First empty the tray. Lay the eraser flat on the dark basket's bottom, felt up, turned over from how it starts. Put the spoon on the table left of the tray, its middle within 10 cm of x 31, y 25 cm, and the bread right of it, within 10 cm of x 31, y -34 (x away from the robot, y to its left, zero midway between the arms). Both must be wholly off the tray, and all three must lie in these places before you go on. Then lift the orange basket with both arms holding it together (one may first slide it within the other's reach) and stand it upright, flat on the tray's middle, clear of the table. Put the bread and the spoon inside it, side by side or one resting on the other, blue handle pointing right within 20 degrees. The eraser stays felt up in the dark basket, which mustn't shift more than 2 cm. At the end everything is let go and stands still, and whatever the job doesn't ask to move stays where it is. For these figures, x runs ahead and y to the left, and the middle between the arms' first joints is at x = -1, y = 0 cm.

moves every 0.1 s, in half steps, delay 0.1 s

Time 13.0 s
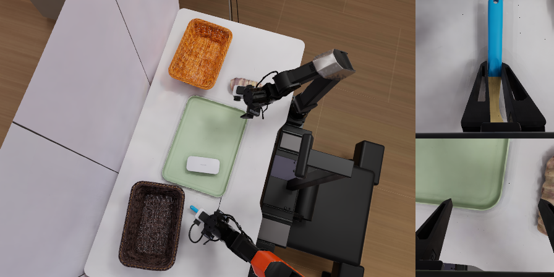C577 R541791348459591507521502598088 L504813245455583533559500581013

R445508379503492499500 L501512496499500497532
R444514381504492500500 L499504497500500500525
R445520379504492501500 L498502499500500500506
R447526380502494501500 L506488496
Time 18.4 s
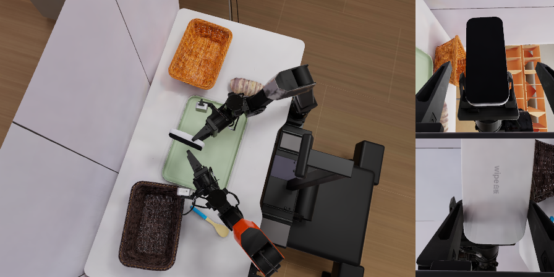C577 R493767308422502438501600501060 L490765300447500585501400500087

L500510504
R500496500 L501504503
R500496500
R500496500
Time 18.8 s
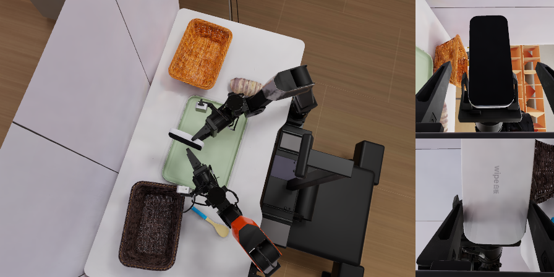C577 R493767308422501438501600500060 L490766301448500585500400500087

hold
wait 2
L491502514
L481502527
L471508543
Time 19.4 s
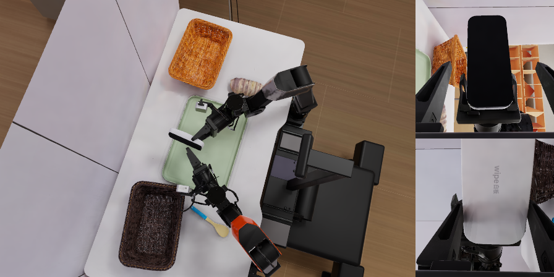C577 R493767308422501438501600500060 L489765302448499585501400499087

L466514551
L470516546
L477518538
L483514530
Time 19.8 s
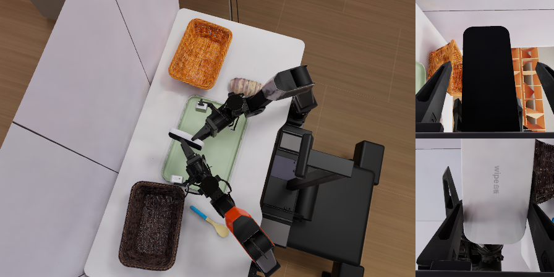C577 R493767308422501438501600500060 L484765310448498585501400499087

L484510526
L490508515499500497460
L495508507499500497460
L499506502499500497468
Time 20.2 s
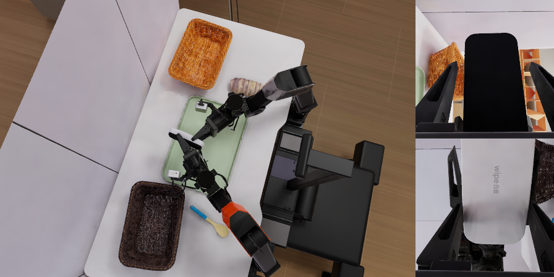C577 R493767308422501438501600500060 L481766314448499585500400499066

L499502502500500500486
L499500502500500500486
L499502502500500500486
R501500498500500500528
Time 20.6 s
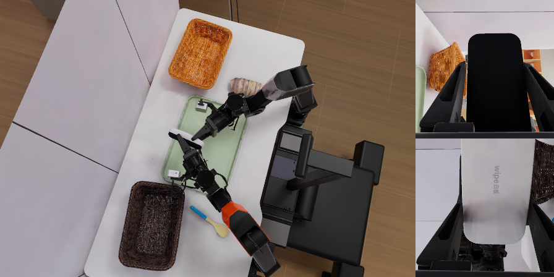C577 R493767308422500438501600500060 L481767314448500585500400500057

R501500498500500500528
R501500498500498500520
hold
hold
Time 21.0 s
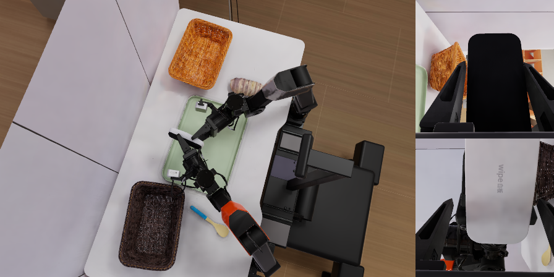C577 R493767308422500438501600500086 L481768314448500585499400500057

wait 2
R516500514
R534500528
R556500561504502500465 L496500488495504507490
R569494583508504501465 L495500474491508514490
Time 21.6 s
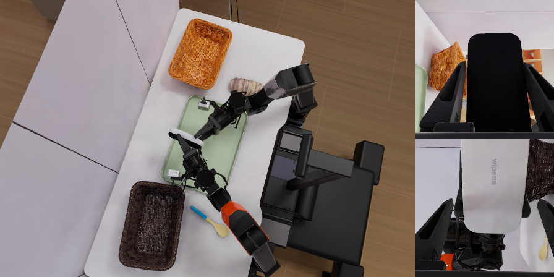C577 R497768312422502437502600501080 L481768314448500586500400500057

R561490612518506498477 L484500451483512523490
R548490623525506496495 L476498433477514532490
R538488634527510497500 L470496420476516536490
R536488633527510495500 L470496414473518537490
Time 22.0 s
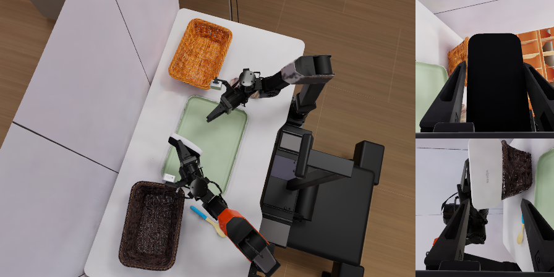C577 R507769332421513440505599515051 L480769307459504591519403513057

R532488631527510495500 L468496413473518539490
R530486631529508496500 L468494413473518539490
R530488631529508496500 L468494413475516540490
R530490633527510495500 L468494413475516538490
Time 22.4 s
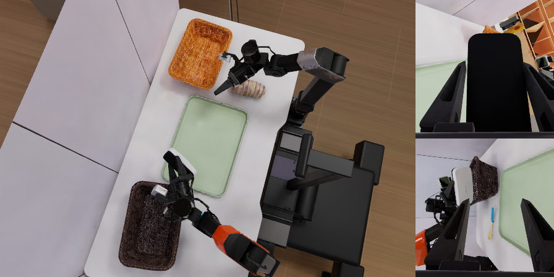C577 R514769358420528447510593535051 L476771293472513595549416526057

R530492633528510493500 L470494414473518537490
R528496632527510491500 L471494417473518537490
R525502633525510490500 L471494417473518539490
R525504633525510490500 L471496417473518537490
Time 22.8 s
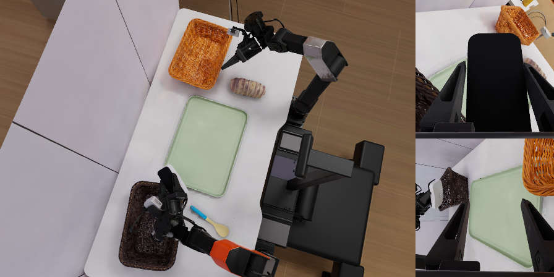C577 R521768383419541458514583554051 L472771278482525595575440530057

R523508634525510490500 L470500420474518535490
R519512637525510490500 L467506424472516534490
R508526638528510489500 L464518431471518532490
R498538636528510489500 L458524440474518531490
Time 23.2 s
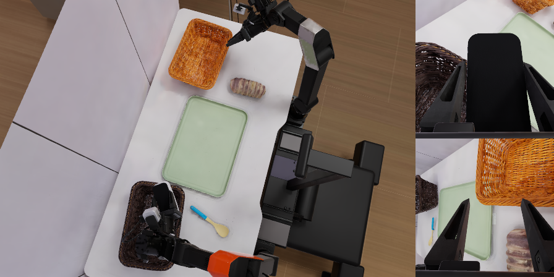C577 R525768408420553472521569569051 L468771264487539591593473525057

R484552629529508490500 L454536453474516529490
R473562624529508492500 L452546463475516527490
R461570611529506492500 L460542476480512520490
R456574601526504493500 L465536485485508512490
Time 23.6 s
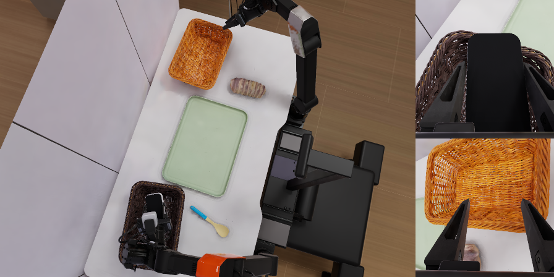C577 R522777432422562489529551581051 L461776256487552584599500515057

R462562573519502494500 L481524493492504504490
R470550551513502494500 L491514497
R481528523506500496500 L500506496
R489510507
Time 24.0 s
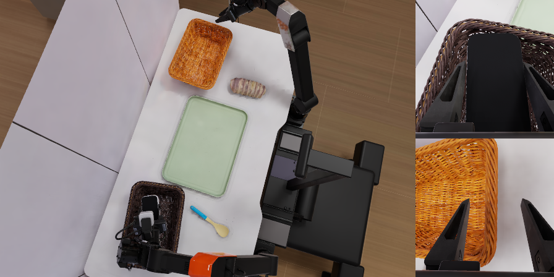C577 R516787446425566499533539586051 L457780255488556582599505512057

R496502500 L501500496
hold
hold
hold
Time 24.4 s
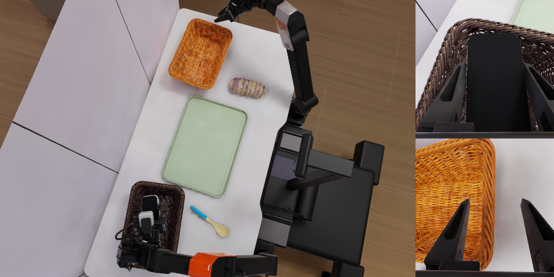C577 R516788446425566500533539586051 L457780255487556582599505512057

hold
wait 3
L499520502
L499542504
L500566504
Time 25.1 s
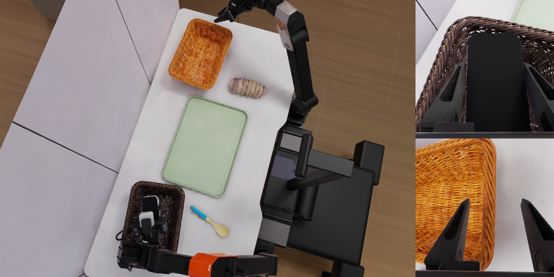C577 R515788446425566500533538586051 L457782254487556582599505512057

L503580503
L503580503
L503574503
L501564503
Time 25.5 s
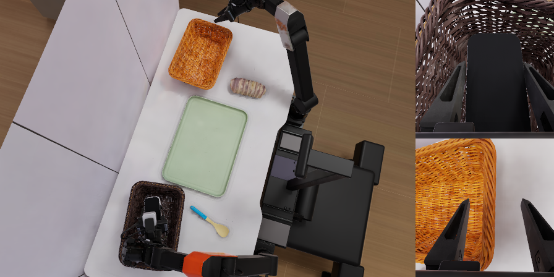C577 R515788446425566500533538586051 L457795254486556582599506512057

L501556503
L501546503
L501538503
L501534503
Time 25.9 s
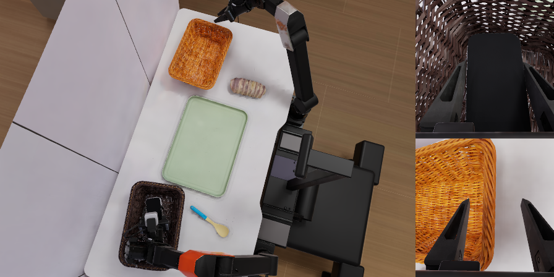C577 R515788446425566499533538586051 L457804254486556582599506512057

L501532503
L501522503
L501512503
L501512503499500497514
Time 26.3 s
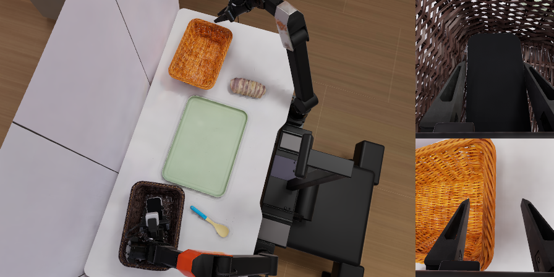C577 R515788446425566499533538586051 L457807254486555582599506512057

L501512503499500497511
L501510503499500497508
L501504503
hold
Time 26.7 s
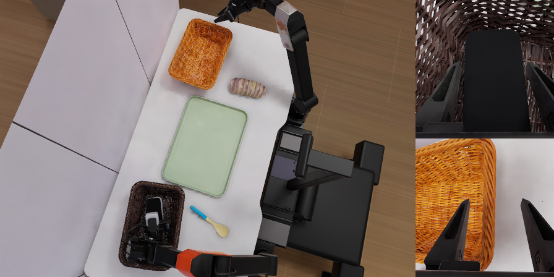C577 R515788446425566499533538586051 L457809254487556582599505512067

hold
L499484502
L499468502
L498444499
L498426499
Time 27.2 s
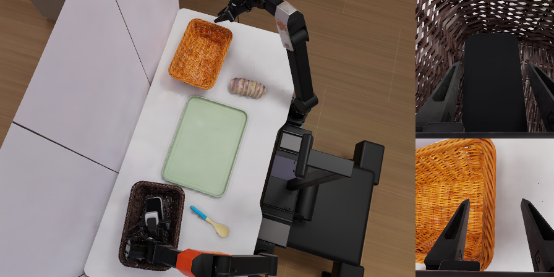C577 R515788446425566499533538586051 L457806254488556582599503512067

L498396499
L498376499
L496388499502500507500
L496412499502500507500
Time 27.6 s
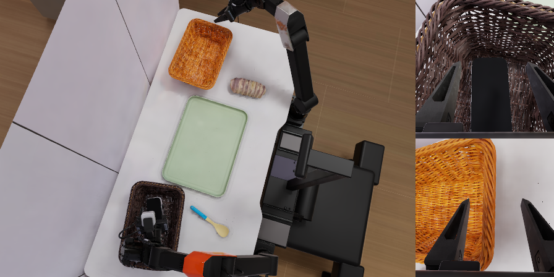C577 R515788446425566499533538586051 L457789255488556582599503512067

L499454497
L497484497
hold
hold
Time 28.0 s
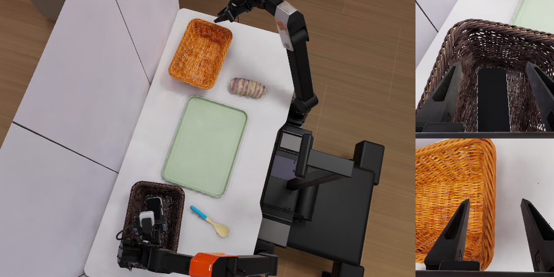C577 R515788446425566499533538586051 L457780255487556582599505512067

hold
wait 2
R487510500
R473522498
R459536495 L506496519501492496483
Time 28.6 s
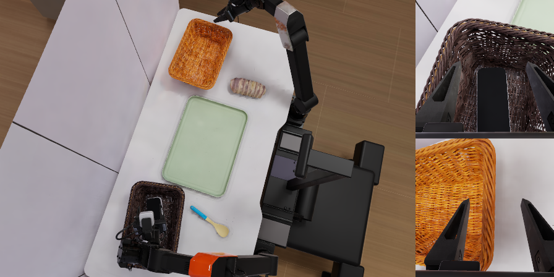C577 R514788446424565500533538587051 L457780255487556582599505512067

R453548493 L509494538505482493483
R462542494 L526484574510472491490
R472534496 L540468600512464490500
R479526499 L550460617514460490500
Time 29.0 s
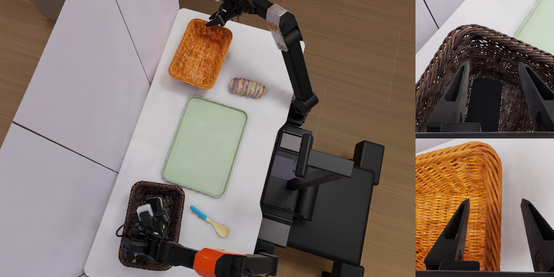C577 R506795445425566500532538587051 L457782263477555580595494532051

R479522499 L553456622515460493500
R487514500500500500460 L553468622514460490500
R496508499500500500460 L555480623516458487500
R482502496499500502463 L555496623516458485500
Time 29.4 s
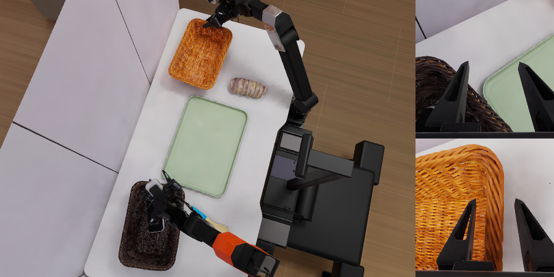C577 R503798445425566500532538587028 L463777284454551573576481562051

R466502489498500499482 L556510623514460484500
R445504482498498499485 L555526623513460483500
R434502476500496500485 L554540625513460481500
R430502476499496502485 L550552623511462481500
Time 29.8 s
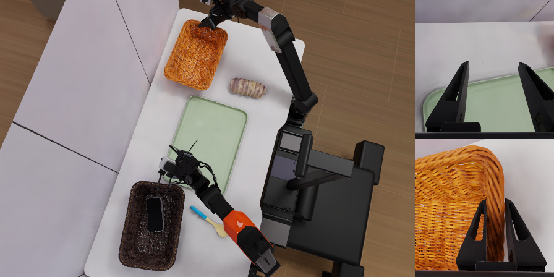C577 R496798444425566500532537587016 L471777304436549559548465580051

R430502476 L547562620509464482500
R441502482 L529568590502478488500
R449504483498496499490 L514576565498494493500
R471502491 L502556529496500494500
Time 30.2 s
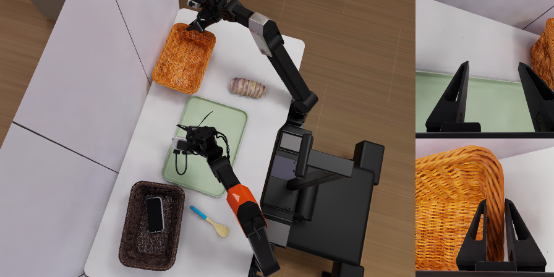C577 R484798440425566499531537588016 L477784323429551549526455585051

R488504498 L498528510
L499504504
L499494502
hold
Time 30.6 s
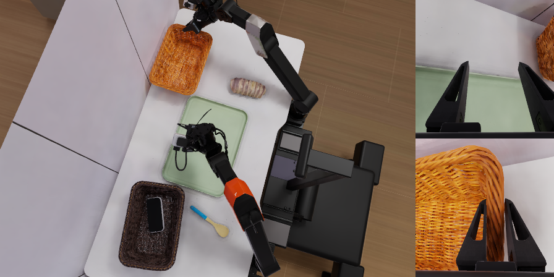C577 R481798439425566498530537588016 L477790325430553547525456586051

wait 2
R494502483
R487502465
R481500437
R475500418
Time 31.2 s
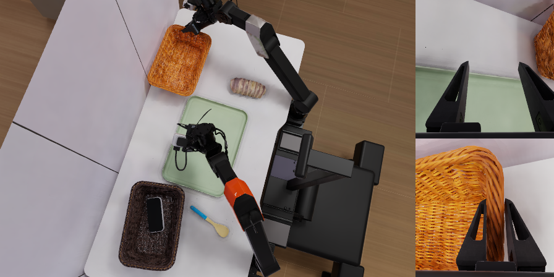C577 R479798437424565500531537587016 L477790325430553547525456586051

R475500414499494497490
R476500416499494497490
R476500421
R477500419500496500490
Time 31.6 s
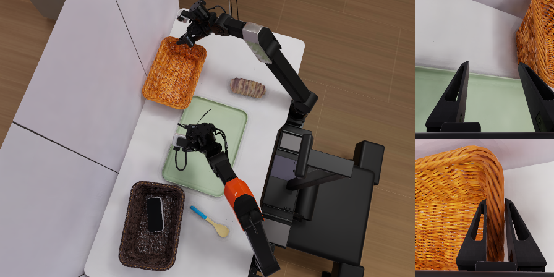C577 R474798422424565498530537588016 L477790325430553548525456586051

R478500417
R477500419
R481500431499496497490
R483500442
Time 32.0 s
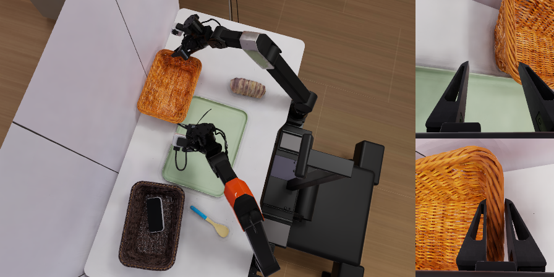C577 R469798408424565497528538588016 L477790325430553548525456586051

R492500469
R497500484
R501500496
hold
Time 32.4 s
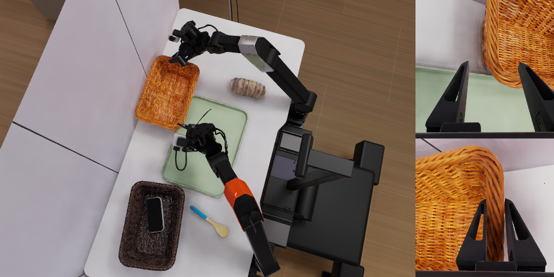C577 R467798402425565496528538588016 L477790325430553548525456586051

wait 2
L488510508
L477518517
L463532525499498502500
L454548526
L462550522494498498500
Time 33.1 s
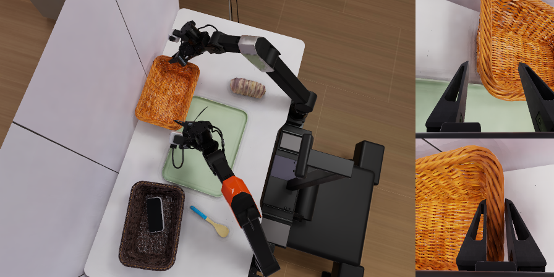C577 R467798402425566496528538588016 L473790329429551549525454585051

L469546514494498498500
L476538512
L476532512
L485524507496500499460
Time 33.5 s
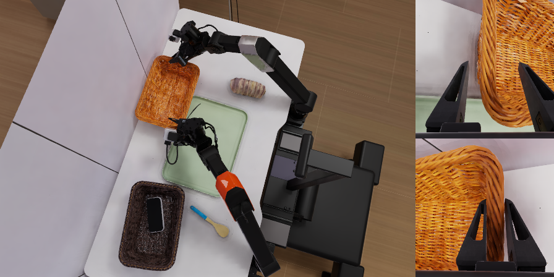C577 R468798402425566496528538588016 L468795332429551548524454585051

L492520499496500499460
L497514497496500499463
L499506502498502499482
L499504502498500499484
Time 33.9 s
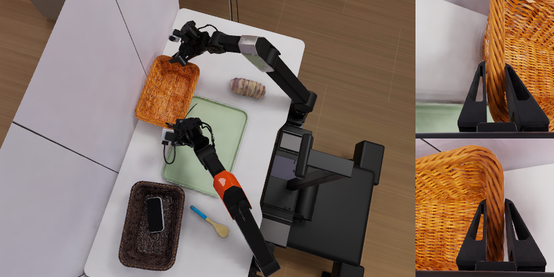C577 R468798402425566496528538588016 L466797332429552547524455586017

L501506503500500500484
L499506502500500500484
R499482497 L499486502
R499464497 L497468501
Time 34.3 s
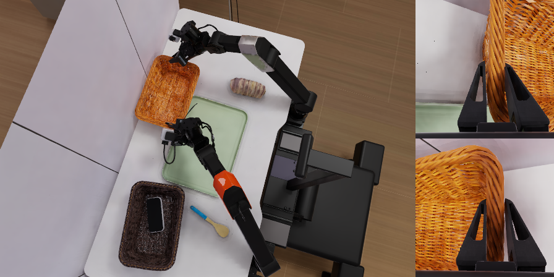C577 R468798402425566496529537588016 L466797332429553547524455586017

R496448499 L497454501
R492438499502498507490 L497444503
R492454499502498507490 L497462503
R492474499502498505490 L497482503
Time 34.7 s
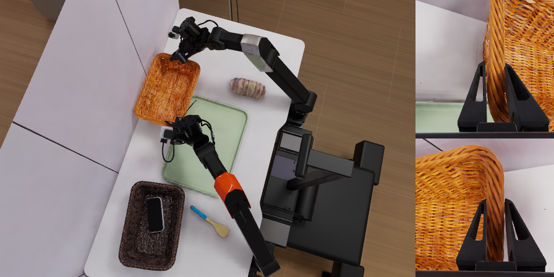C577 R468792402426567496529538588016 L466790332429554546524457587017

R494486500 L499494504
R496490500 L499496502
R496488499 L499496502
R496488499 L499494502
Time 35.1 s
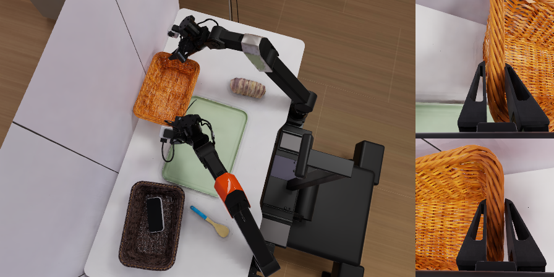C577 R468791402426567496529538588016 L465789332429554546524456587017

R496488499 L499494502
R496490499 L499494502
R496492499 L499494502
R496494499 L499496502
R498494499 L499496502
R498496499
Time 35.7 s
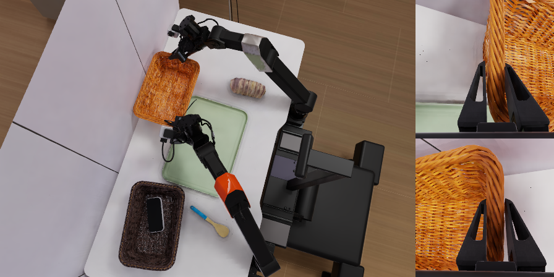C577 R468791402426567496529537588016 L466789332429553546524456587017

R499496497
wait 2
R516494485 L513496488
R532492471 L529492474
R558486447 L553486449
